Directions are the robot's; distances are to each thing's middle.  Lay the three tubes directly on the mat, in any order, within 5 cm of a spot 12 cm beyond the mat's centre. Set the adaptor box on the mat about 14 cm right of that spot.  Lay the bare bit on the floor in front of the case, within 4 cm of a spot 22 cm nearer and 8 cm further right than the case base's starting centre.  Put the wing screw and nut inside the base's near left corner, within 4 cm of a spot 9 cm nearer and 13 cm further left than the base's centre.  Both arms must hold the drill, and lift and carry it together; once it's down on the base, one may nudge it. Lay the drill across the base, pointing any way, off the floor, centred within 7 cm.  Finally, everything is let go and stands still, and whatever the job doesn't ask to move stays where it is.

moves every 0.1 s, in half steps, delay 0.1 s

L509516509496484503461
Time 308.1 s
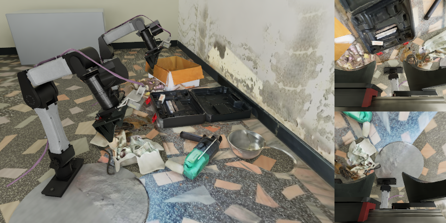C529 R460606410543590495484502401087 L485605585543589489484496401087

L521532517494470504461
L526544524493458505477
L526548528490450506500
L524548532490446506500
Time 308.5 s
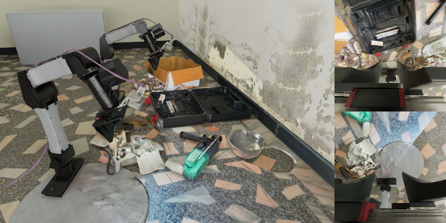C529 R460606410543590495484502401087 L488612587543590492499492400049

L522550533490444506500
L520550532491444505500
L520552532491444505500
L519552534491444505500
